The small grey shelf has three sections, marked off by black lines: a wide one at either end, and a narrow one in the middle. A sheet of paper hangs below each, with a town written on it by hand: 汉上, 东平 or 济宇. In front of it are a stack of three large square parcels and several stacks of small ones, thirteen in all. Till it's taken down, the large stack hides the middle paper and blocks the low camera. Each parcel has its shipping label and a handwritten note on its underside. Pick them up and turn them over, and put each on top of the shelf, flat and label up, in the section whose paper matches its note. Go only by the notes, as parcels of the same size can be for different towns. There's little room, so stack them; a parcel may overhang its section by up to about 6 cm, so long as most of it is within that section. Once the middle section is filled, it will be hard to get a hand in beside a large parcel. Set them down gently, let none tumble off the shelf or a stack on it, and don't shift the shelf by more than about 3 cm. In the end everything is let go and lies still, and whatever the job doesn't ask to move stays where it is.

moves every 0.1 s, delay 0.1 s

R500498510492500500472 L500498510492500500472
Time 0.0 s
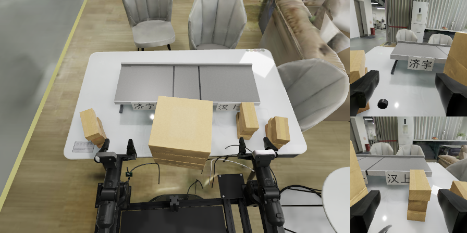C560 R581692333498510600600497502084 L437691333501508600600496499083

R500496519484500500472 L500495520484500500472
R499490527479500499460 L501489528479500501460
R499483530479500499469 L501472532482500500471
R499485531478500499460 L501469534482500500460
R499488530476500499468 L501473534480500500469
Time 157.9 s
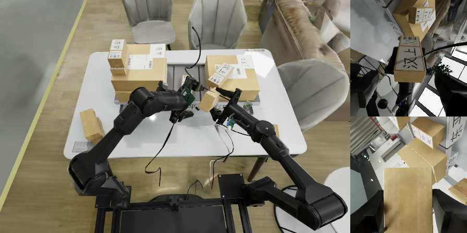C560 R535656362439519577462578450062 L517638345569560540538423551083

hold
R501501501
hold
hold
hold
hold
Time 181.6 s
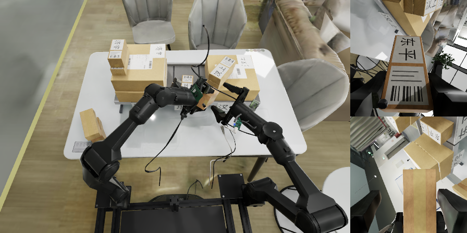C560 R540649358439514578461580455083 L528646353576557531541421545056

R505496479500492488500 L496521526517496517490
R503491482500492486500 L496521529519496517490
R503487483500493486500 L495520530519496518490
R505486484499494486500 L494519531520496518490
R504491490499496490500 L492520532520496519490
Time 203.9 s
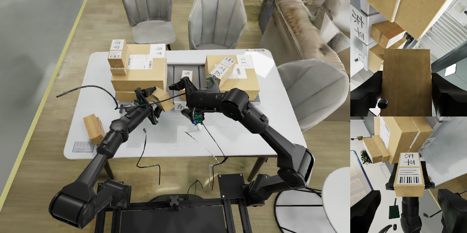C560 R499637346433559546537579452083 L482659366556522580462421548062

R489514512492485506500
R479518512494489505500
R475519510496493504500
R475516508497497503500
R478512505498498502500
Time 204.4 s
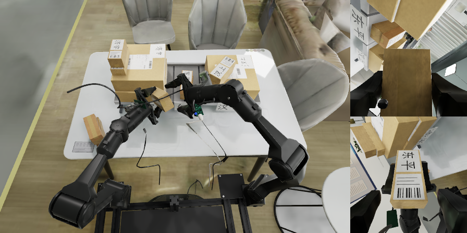C560 R495644352426558533540578452083 L482659366556522580462421548062

R481508501498498502500
R484505500498498502500
R488503500499499503500
R490500500499499503500
R491499499499499503500
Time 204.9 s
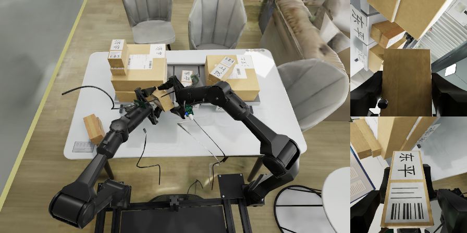C560 R489649355426559532540577451083 L482659366556522580462421548062

R491501499
R491501498
R492499498
R495496497499499502468
R497494496499499502468
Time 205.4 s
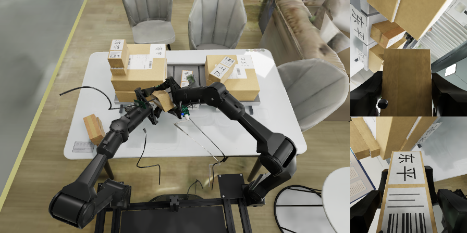C560 R486651356425559532540578451077 L482659366556522580462421548062

R498493496499499503481
R499493495499499502490
R499494495499499502490
R499494495499499502490
R499494496
R499495496
R499495496
R499495496
R499496497
R499496497
R499497497
R499497497
R499497498
R499498498
R500498498
R499498498
R499498498
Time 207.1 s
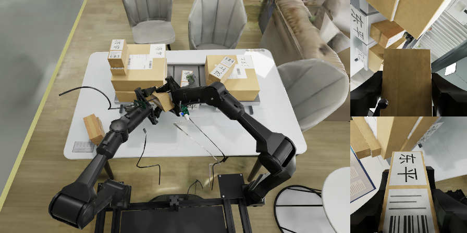C560 R485651356425558532540578452062 L482658366556522580462421548062

R500499498
R500499498
R499499498
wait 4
L500500501499500500523
L500500501499500500523
L496498495500500500515
R506505510504501496490 L492494489
R507508513504501495490 L485494481503501504500
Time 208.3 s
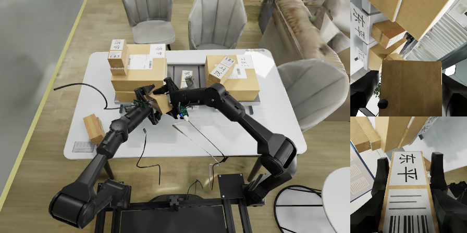C560 R483648352422556528537578449062 L481658366556522580461422549083

R506507512504501496490 L479497475503501506500
R508508512505501494490 L475505475502501512500
R510509511506501492490 L473511477502500516500
R516509513509502487490 L471519481501500521500
R522509515512503484490 L469524485501499524500
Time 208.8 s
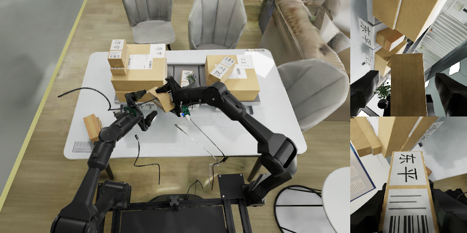C560 R486649355425558532540578453062 L473657358555524580469417547083

R525508518514504482490 L468527491499498525500
R526507518514504482490 L468529495498498526500
R526503519514504482490 L469529501497500526500
R526501521515505482490 L469529505496501525500
R524500522516505481490 L469528510495503525500
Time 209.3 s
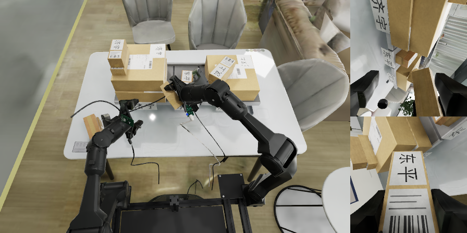C560 R496652362442567546557574464062 L460667353543544579501412548083

R522501524516504480490 L469526515495504525500
R520503526515504480490 L467526518495505524500
R518505528515505479490 L466525518495506524500
R517506530515505479490 L463523516495506524500
R517506531516505478490 L461522515495507524500
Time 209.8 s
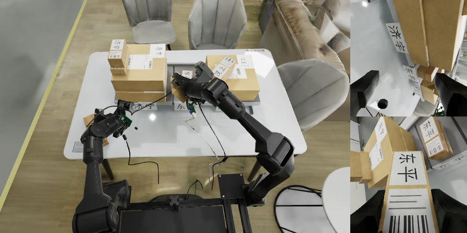C560 R504652371460568561572565475062 L448678357533563570533423554083

R517506532516505478490 L458518512496507525500
R517505532517505478490 L456516510496507525500
R515505532516505478490 L454514507496507525500
R514505533517505478490 L453512506495507525500
R510502524513504483490 L466508504497505518500
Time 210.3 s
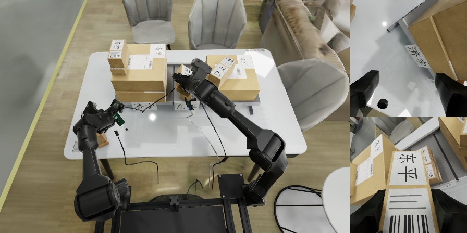C560 R508655380477565573584551481062 L434685360520575563558440555083

R510501524513504483490 L466509504497504517500
R510502526514504482490 L462511504496505518500
R510500523513503484490 L466509504497504516500
R509502524514503483490 L463510504497505518500
R510504525514504482490 L460511505497506520500
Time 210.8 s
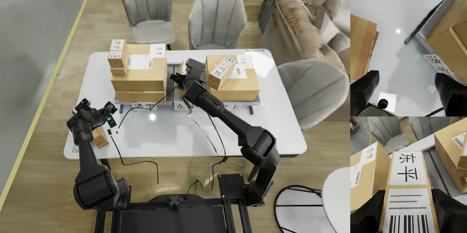C560 R510660390492559581592535484062 L420690360506584555575460552083

R510504522513504483490 L463509506498505518500
R509507522512504482490 L461509507498505518500
R509506521512503483490 L462508506498505518500
R509505521512503483490 L463508506498505518500
R510500516511503486490 L471504505500504514500
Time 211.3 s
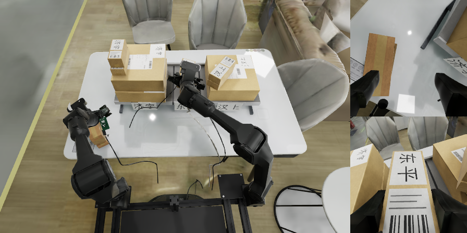C560 R510666397502551586597520486062 L408696361496588548585478548083

R510498513510503487490 L475502505501504513500
R511496511510503488490 L477500505501504512500
R511495511510503488490 L477500505501504512500
R511494510509502489490 L478499504501503511500
R511493509509503489490 L480498504501503511500
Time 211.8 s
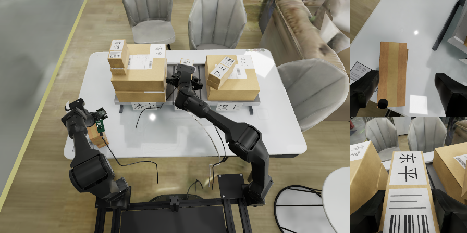C560 R509670401505546589599511488062 L401699361490589545590488543083

R512492508509503490490 L482497504501502510500
R513491508509504490490 L482497504502502510500
R513491508509503490490 L482497504502502510500
R514490507508504490490 L483496504502502509500
R514488506508504492490 L487496504502502508500
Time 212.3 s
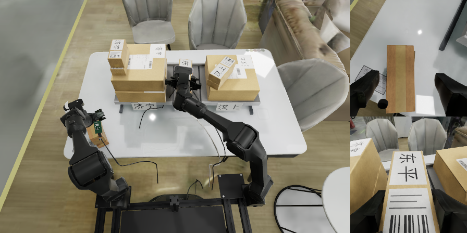C560 R508673403506543590599507490062 L398701361486589543591494540083

R515487504507504493490 L489494504503501507500
R515485504507504493490 L490493504504501506500
R515484503507504493490 L491493504504500506500
R515484503507504493490 L491493504503500506500
R515486503507504494490 L493494504503500505500
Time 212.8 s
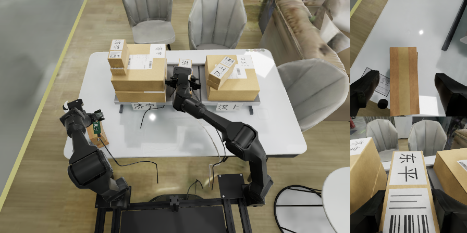C560 R508673404507542591599504490062 L396701361484589543592497539083

R513487502506504495490 L496496502502500503500
R510489501504503497490 L498497501
R506490500503502499490 L500498500
R503494500
R501497500
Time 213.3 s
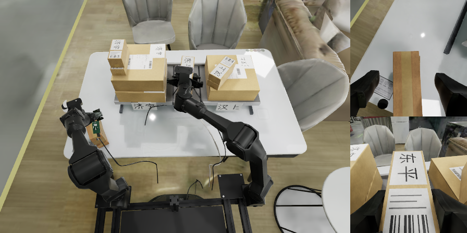C560 R511670405511537592599501488062 L394700362482588545592499539083

hold
hold
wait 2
R500509502494499500490 L498513504500497500500
R500517504490499500490 L495525508500493500500
R500525505487499500490 L494534510500493499500
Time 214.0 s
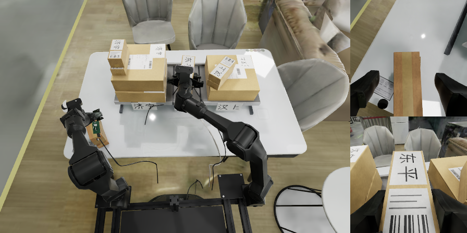C560 R512670405511538592599501487062 L394701362480587545591500541083

R499531506486499500490 L495540510499495499500
R497531504489499500490 L496532508
R496527503493499500490 L498523507
R494520502497498501490 L499513504
R494516501498498501490 L501507503
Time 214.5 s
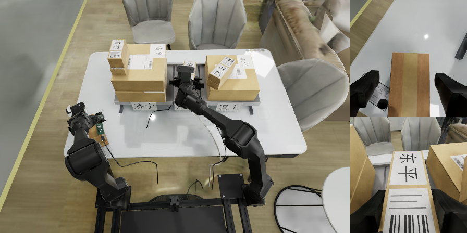C560 R514678406513550586599498486062 L392712365478587544589500546083

R494512501 L501504501500500499462
R493508502 L502504501500500499462
R493506502499497501490 L502504501499500499476
R493506502499497501490 L501504500499500499490
R493506502499497501490 L501504500499500499490
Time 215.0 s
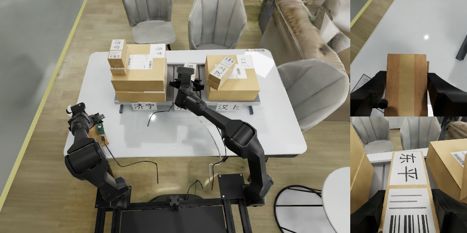C560 R514680406514551585599498485062 L391713365477587544589500546056

R494506502 L501503500499501499490
R496505501499499500522 L501502500
R498503500500499500522 L501502500
R498502500500500500516 L501495500
R499502499 L501487500
